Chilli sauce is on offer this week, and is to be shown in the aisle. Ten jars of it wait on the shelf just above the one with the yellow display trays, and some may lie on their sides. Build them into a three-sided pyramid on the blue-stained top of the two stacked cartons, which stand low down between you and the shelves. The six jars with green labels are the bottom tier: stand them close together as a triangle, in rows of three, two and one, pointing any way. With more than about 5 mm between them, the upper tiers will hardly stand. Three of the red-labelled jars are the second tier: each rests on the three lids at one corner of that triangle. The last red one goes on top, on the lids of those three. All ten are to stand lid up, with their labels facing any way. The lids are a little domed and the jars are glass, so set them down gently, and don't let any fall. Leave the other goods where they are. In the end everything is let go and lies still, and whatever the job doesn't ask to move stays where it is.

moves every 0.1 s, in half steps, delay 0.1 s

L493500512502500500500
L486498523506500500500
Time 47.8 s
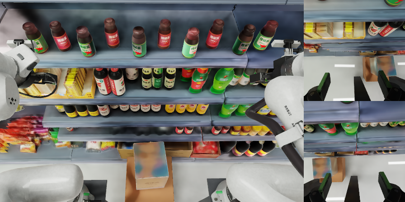C558 R608661369499589546600501501086e594615221 L404661368500588547600499503085e424616219

L472496548512500501500
L459496571516502501500
L461500563512502501500
L457502571514502501500
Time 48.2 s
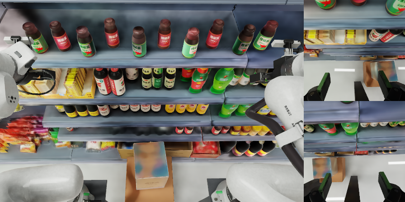C558 R608661369499589546600501501086e594615221 L401660374500585553600498503085e423613223

L454498579516502503500
L449492588518504503500
L463494569514504503500
L462492575514504501500
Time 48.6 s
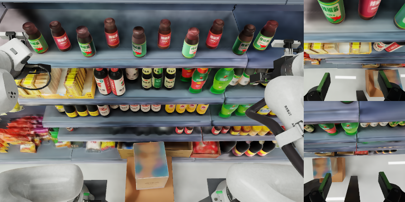C558 R608661369499589546600501501086e594615221 L394661384499580560600499503085e420606230

L460488583516504501500
L457486589518504501500
L464490576514504501500
L471492570512504501495
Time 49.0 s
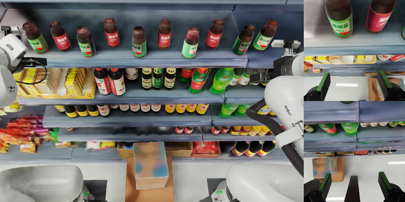C558 R608661369499589546600501501086e594615221 L388660394498575566600500503085e416601237

L475490562510504499495
L478488558510504499495
L478488551510504499500
L483488545510504499500
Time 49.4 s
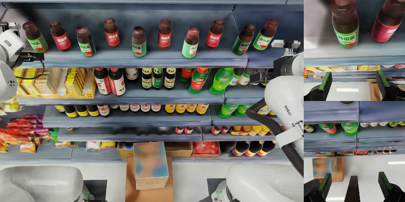C558 R608661369499589546600501501086e594615221 L385660400498572569600500502080e412598244

L487490537508502499500
L489490533508502501500
L490488531506502500500
L490488529506502500500
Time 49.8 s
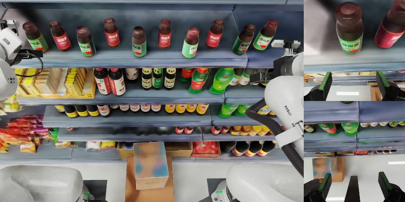C558 R608661369499589546600501501086e594615221 L383660404498570571600501502080e410596248

L490488529506502498500
L492490527506502498500
L494490522506502498500
L497490518
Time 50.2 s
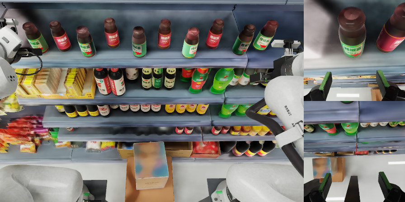C558 R608661369499589546600501501086e594615221 L381660406498569572600501502080e409595250

L499490514
L499490512
L499490512
L499492510
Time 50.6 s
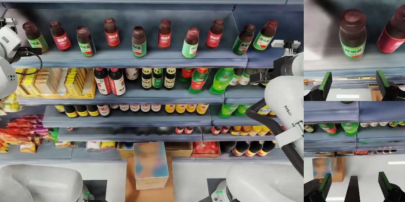C558 R608661369499589546600501501086e594615221 L381659407499569573600500501080e408595251

L499496508
L500498504
hold
hold
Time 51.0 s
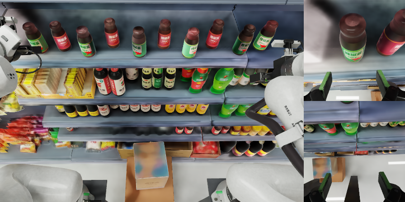C558 R608661369499589546600501501086e594615221 L381659408499568573600500501080e407595251

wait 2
L500500506
L501500514
L500500532
L500502548
L499504562
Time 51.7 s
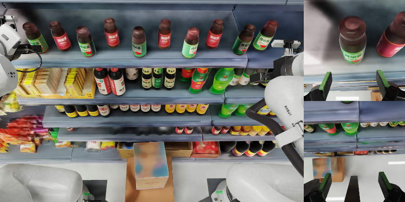C558 R608661369499589546600501501086e594615221 L382658411500568574600500501080e407594255

L499506568
L497506564
L496504556
L495502546
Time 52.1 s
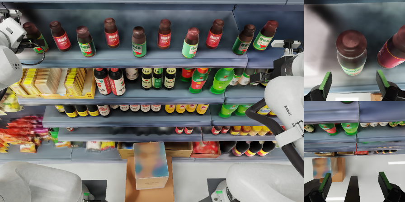C558 R608661369499589546600501501086e594615221 L382659419500568573600500500080e406592263

L495500536
L496500530
L496500526
L496500524
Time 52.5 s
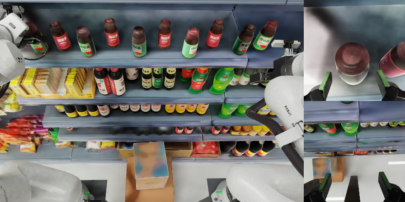C558 R608661369499589546600501501086e594615221 L382659424499568573600500501080e406591269

L498500522
L499500520
L499500514
L499500508
